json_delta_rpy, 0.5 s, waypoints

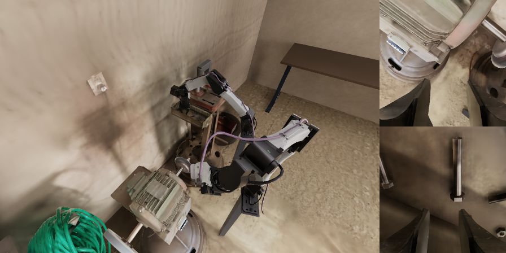R 462 -350 956, 4 -27 -96, -99 -11 -1, 27. L 235 334 1267, 80 4 -61, 23 -94 24, 33. Camera 223 581 1834, 14 -66 -73, -98 -21 0

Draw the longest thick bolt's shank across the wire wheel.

{"right": {"position": {"x": -13.6, "y": -2.2, "z": -16.7}, "rotation": {"roll": 0.4, "pitch": 1.1, "yaw": 2.3}}, "left": {"grip": 0.37}}
